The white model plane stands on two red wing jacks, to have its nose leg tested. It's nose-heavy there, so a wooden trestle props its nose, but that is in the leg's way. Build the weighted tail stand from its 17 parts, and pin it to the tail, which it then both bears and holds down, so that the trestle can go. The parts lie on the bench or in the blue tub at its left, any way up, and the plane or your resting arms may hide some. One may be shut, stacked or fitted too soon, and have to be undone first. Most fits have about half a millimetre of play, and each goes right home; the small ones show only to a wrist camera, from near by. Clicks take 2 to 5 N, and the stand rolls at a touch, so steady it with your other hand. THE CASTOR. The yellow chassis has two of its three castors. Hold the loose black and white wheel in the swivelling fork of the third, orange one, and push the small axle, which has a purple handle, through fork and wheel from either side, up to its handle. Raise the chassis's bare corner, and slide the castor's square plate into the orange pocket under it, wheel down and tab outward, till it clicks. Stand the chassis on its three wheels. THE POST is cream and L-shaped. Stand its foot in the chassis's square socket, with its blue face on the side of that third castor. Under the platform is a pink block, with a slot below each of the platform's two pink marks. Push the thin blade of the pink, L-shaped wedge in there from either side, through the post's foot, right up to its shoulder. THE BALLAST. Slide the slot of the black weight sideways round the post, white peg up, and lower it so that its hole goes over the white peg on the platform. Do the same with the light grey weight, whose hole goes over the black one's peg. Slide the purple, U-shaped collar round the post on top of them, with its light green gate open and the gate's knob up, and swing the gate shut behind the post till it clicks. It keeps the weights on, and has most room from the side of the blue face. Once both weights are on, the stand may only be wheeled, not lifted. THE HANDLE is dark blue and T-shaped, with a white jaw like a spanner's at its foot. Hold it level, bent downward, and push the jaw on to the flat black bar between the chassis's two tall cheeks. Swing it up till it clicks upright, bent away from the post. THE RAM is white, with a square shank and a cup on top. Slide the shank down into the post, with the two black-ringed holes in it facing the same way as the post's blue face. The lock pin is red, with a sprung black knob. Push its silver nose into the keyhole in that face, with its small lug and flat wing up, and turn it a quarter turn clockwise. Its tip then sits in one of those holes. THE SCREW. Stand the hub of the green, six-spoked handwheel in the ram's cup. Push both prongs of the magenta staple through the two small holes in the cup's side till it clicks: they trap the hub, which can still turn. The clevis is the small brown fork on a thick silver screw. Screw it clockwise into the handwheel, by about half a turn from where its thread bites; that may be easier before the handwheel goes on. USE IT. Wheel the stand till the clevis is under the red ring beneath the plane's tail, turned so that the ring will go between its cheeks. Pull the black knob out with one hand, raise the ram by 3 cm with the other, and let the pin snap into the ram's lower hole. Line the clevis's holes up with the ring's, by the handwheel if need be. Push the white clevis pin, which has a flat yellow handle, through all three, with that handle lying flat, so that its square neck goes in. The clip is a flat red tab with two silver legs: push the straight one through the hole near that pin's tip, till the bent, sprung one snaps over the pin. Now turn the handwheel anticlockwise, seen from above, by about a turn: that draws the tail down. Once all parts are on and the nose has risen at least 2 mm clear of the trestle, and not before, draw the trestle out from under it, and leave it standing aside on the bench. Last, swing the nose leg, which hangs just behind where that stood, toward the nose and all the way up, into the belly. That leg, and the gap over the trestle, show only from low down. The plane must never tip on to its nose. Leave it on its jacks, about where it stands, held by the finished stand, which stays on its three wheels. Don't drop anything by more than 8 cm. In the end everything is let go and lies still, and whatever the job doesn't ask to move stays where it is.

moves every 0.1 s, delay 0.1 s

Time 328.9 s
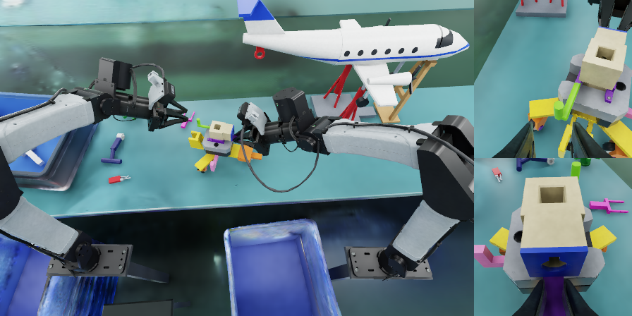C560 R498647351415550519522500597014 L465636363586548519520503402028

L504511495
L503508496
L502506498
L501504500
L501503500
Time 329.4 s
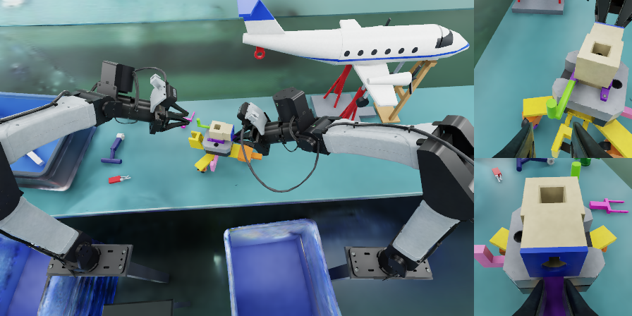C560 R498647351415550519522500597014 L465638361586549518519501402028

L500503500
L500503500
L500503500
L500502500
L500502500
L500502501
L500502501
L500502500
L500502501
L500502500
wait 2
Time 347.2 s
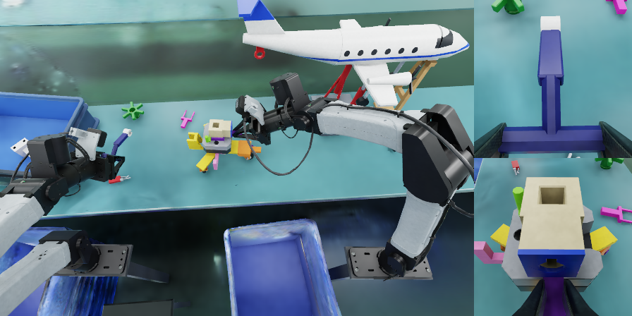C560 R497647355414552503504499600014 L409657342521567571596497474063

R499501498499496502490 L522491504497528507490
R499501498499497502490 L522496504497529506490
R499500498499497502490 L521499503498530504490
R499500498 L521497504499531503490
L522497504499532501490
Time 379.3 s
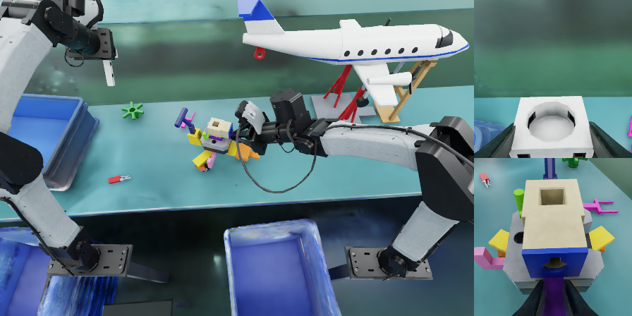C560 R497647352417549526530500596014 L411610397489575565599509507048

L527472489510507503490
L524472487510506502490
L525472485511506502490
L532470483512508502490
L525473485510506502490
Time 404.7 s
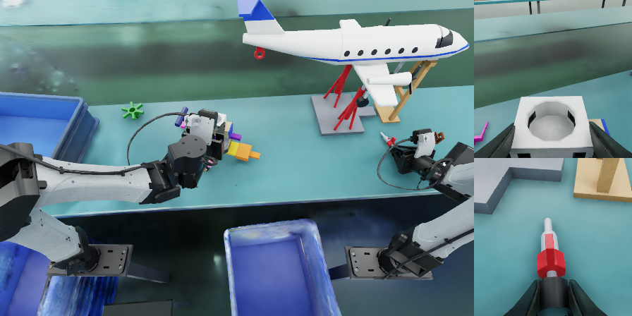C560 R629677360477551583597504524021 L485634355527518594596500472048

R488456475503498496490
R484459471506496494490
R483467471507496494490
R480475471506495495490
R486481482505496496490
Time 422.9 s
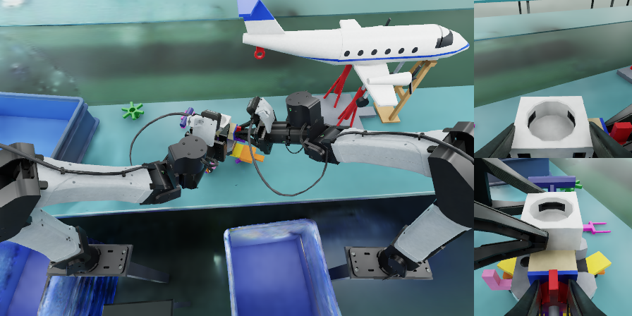C560 R500640351411535529531502595020 L488633354533518593594498466048

R505510498498500498512 L492500504501496501500
R504507498499500499506 L493500504500496501500
R502502499 L494500503500497501500
L495500503
L496500502
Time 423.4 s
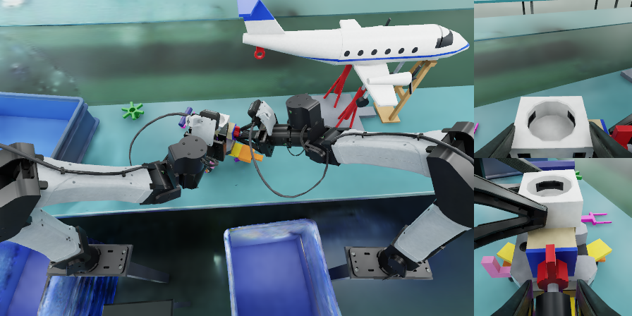C560 R501643351412538528532503595032 L487633354531518593595498469048

R500491502505499508500 L497500502
R500485503508499514500
R500491501505499511500
R500500497502498512500
R500502496503497517500
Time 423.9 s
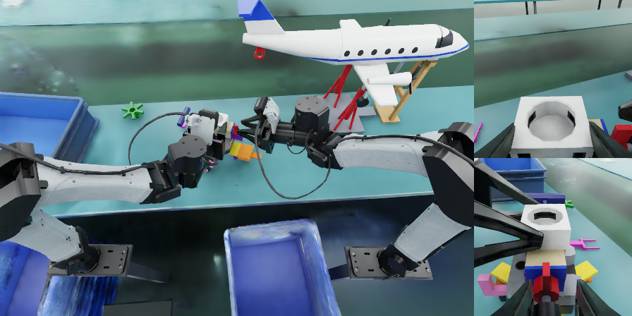C560 R501636353408521533533495594032 L487633355530518594595498470048

R502511495499497513500
R502521494493497507500
R500519495493497505500
R499514496495497506500
R500515497495497505500
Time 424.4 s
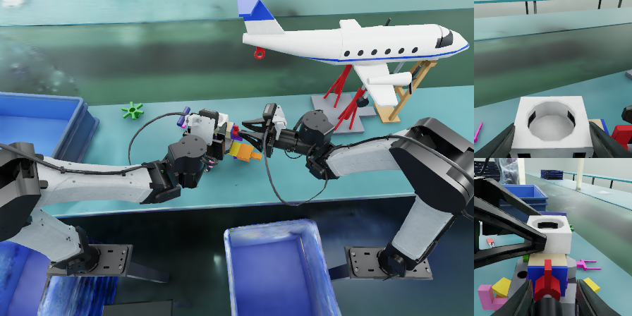C560 R502637352405503532532495595032 L486633355529518594595499470048

R500513497495498503500
R499510497518498494500
R499506498542499486500
R498505498559499480500
R498505498566500477500
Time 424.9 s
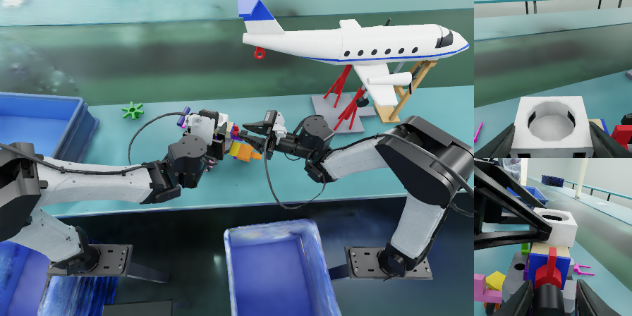C560 R502640352405499531531476592032 L486633355529518594595499470048

R499505498549499483500
R499505499530499489500
R499505499514499494500
R499505499506499497500
R499505499503499498500
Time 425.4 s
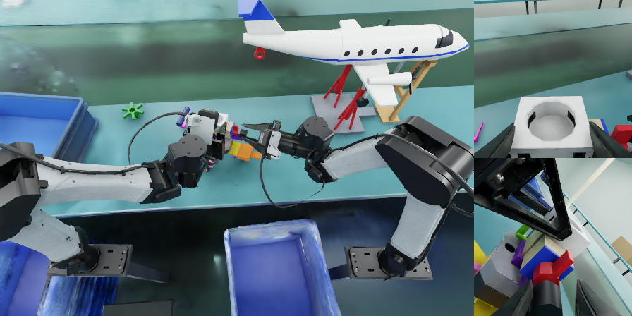C560 R502640352405499531523431569032 L486633355529518594596499471048

R499505499 L501499499
R499505499
R499503499 L501499499
L502499499
hold
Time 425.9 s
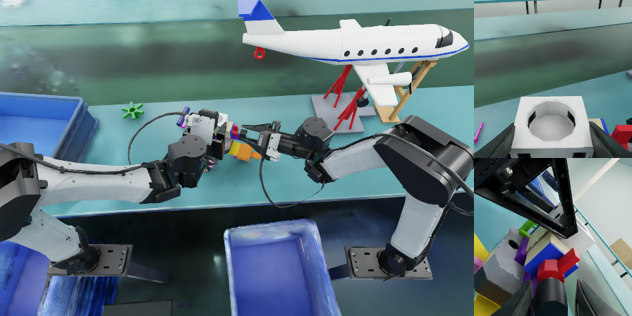C560 R502641351405500530521429567032 L486633355529518594596499470048

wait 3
R501502500
R502504501499498500500
R502503500499498500492
R502501500500499500492
R501498501
R501498502
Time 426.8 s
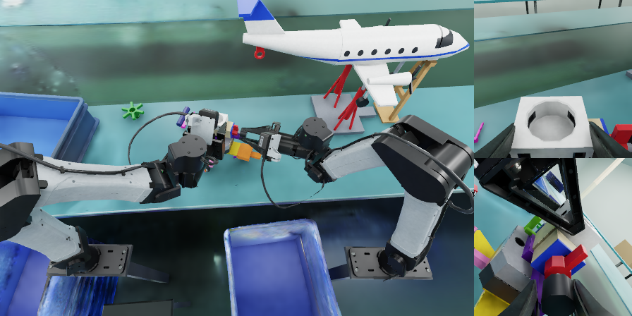C560 R502642351404501528519430568026 L486633355529518594596499470048

R501498502
R501498502
R501498502500500501483
R501498502500500500483
R501499501501500500486
R500499501501501500490
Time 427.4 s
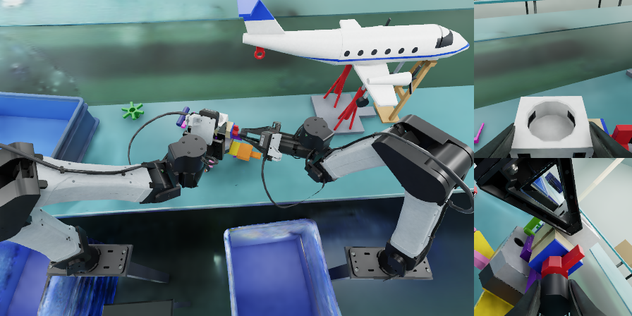C560 R503642351404501528519430569020 L486633355529518594595500470048

R500499501501501500490
R500499501500501500490
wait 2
R498499499499500500490
R497499498498499501490
R497499498483499505490
R497499498467499510490
R497499498457499513490
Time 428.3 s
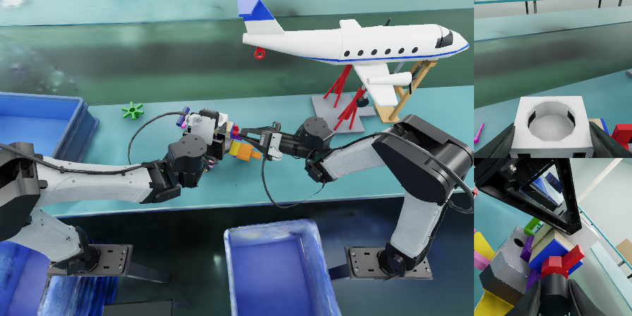C560 R503642351404501528520434573020 L486633355529518594595500470048

R497499498453499514490
R497499498452499514490
R497500499451499514490
R497500499451499515490
R497500499451499515490
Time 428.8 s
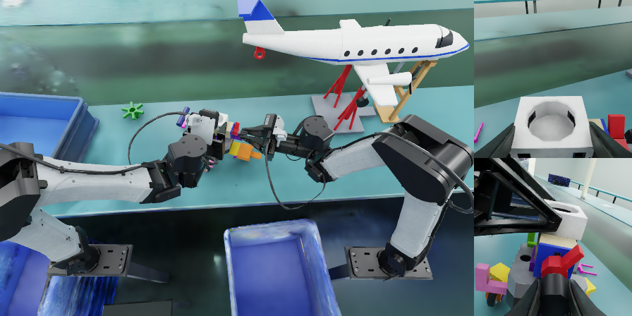C560 R503642351404500527527484595020 L486633355529518594595499470048

R497500499450499514490
R497500499450499514490
R497500499451500514490
R497500499451499514490
R497500499454499513490
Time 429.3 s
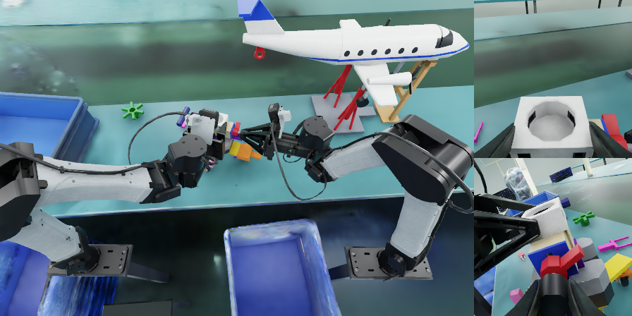C560 R503642351404500527525543587020 L486633355529518594595499470048

R497500499457500512490
R497500498469500509490
R497501498481500505490
R498501499489500503490
R498501499494500501490
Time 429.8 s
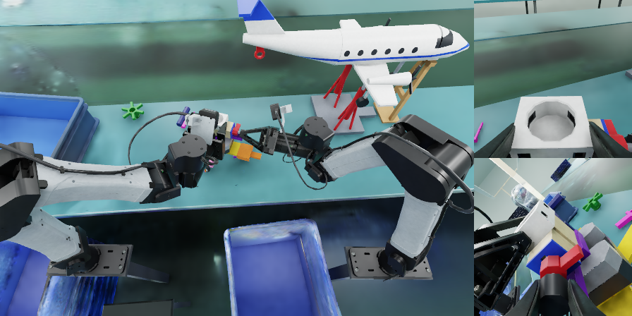C560 R503641351404500528519574564020 L486633355529518594595499470048

R498501499495500501490
R497501498496500501490
R498501499496500501490
R499501501497500500490
hold
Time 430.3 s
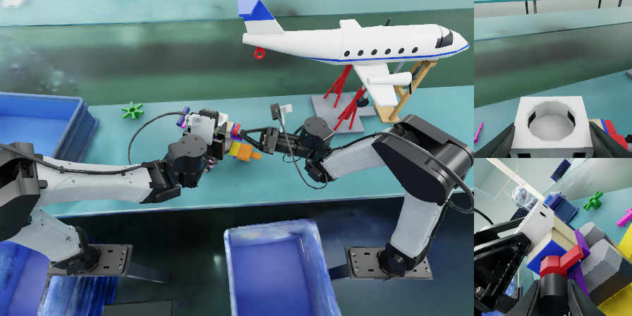C560 R503641351404500528518576562020 L486633355529518594595499470048

hold
hold
hold
hold
hold
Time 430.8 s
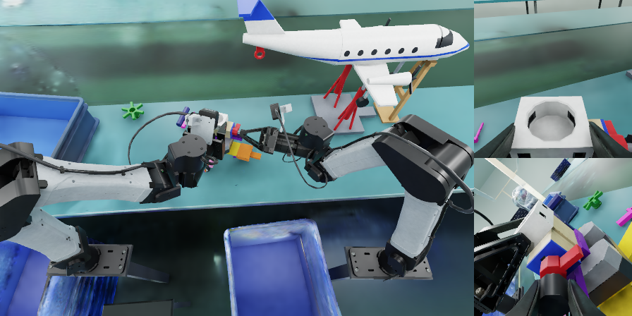C560 R503641351404500528518577561020 L486633355529518594596499470048

hold
hold
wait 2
R502500500501501500490 L500500500500500500490
R504501502503501499490
R504501501503501499514
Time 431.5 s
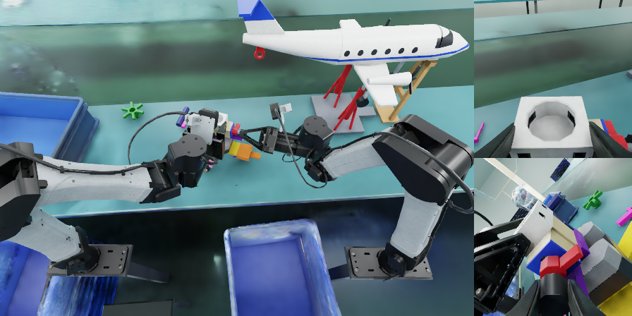C560 R502641352404501528518577561020 L486633355529518594596499471048

R503501501503501499505
R502500499504500499500
R502502499505500499500
R501501498506499499500
R501501498506499499500
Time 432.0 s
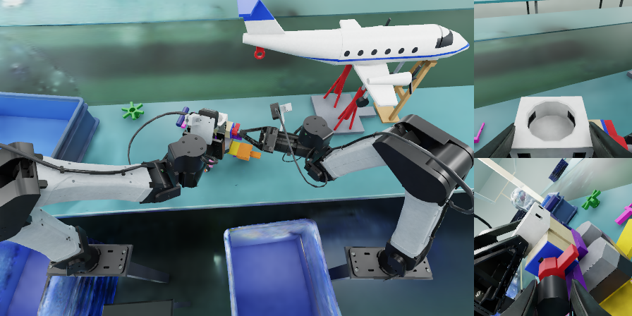C560 R503642352404501529518579559024 L486633355529518594596499471048

R501501498505499499500
R501501497505499499515
R501501498504499499515
R501504498502500498507
R501506499
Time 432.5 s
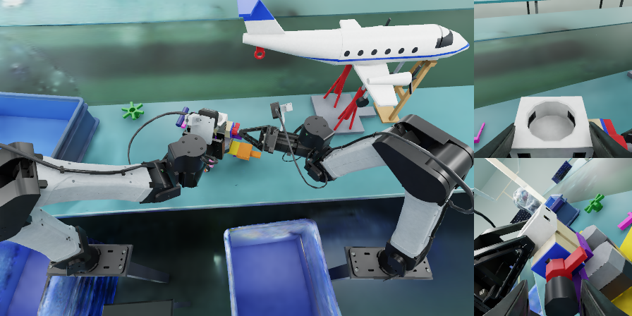C560 R502640352404499528518576563038 L486633355529518594596499471048

R501505499
R501505499
R501505499
R501504499
R512499500
R523495501498499500500
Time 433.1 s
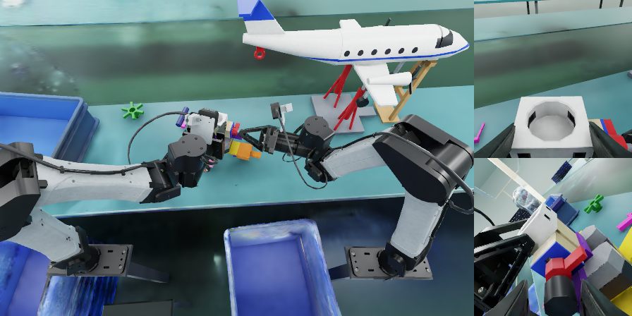C560 R503641351404500528519575564038 L486633355529518594596499471048

R531489504
R533472507503499504500
R527469506505500504500
R515465500507497505500
R505467497507496505500
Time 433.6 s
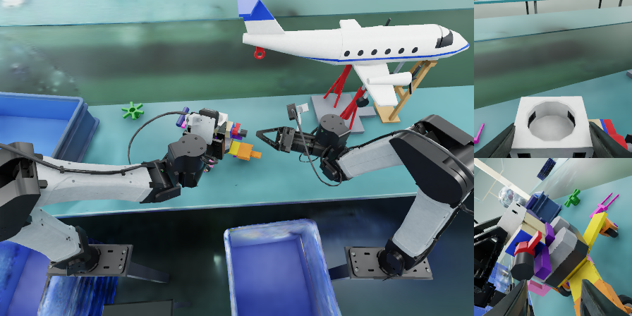C560 R515645354405507531525578557038 L486633355529518594596500470048

R501472498506496505500
R499474498506497505500 L499501500500500500514
R499474499507498505500 L499500500500500500511
R499474500507498505500 L499501500500500500507
R499474500507498505500
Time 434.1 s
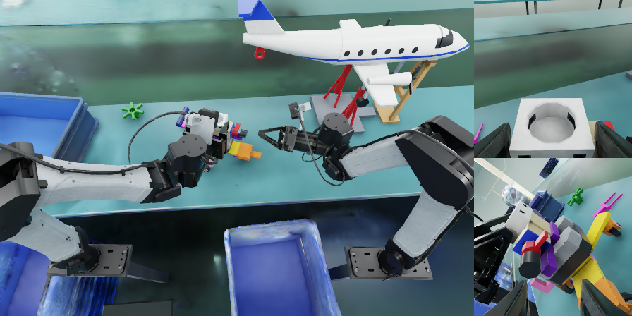C560 R516643353405506530523578558038 L486633355529518594596498471059

R499476501506498504500
R499482501504499503500
R499488502503500502500 L500501499500500501521
R498492503 L500501499500500501521
R498493503 L499501500500500501510
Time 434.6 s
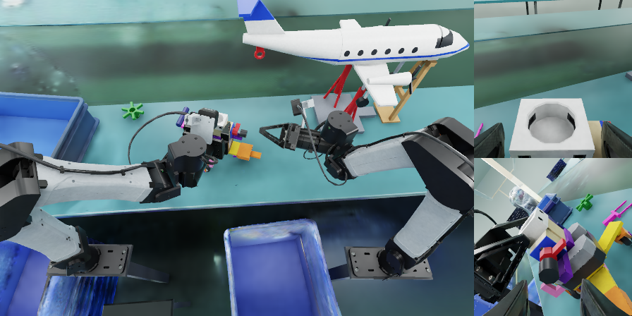C560 R516639353404502528520576562038 L486633355529518594596498471074

R499495503
R499498502
R500499501
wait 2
L495499485
L491496471
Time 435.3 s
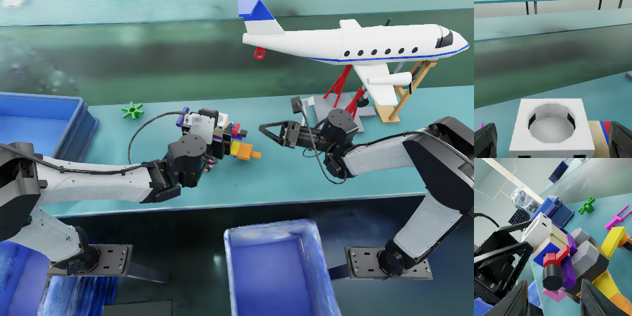C560 R516637353404501528519576562038 L486633355529518594596498470079

L490497474
L488499475
L485504474499497502500
L484509481497500508500
L483508494497503513500
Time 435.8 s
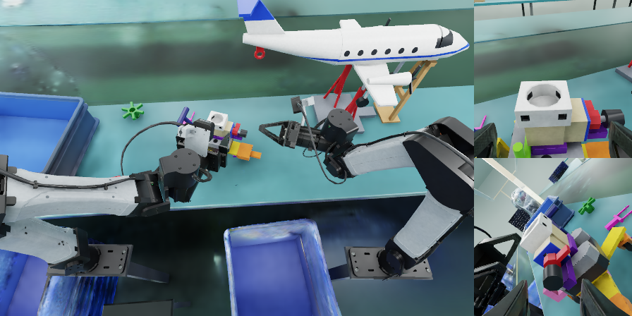C560 R516637353404501528519576562038 L485630344532518593595501467079

L481509505497506517519
L481511510496510522519
L480511512495513524509
L480508511495515524500
L478503512494517523500
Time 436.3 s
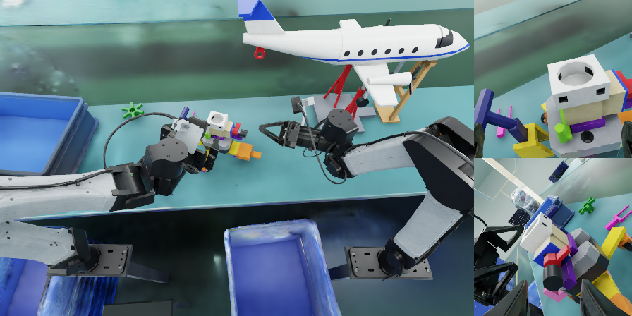C560 R516637353404501528519576562038 L475633347532532589589521461097

L477499512494518523500
L479498513493517521500
L481499513493516518500
L480506511490514518500
L478511510488513518500
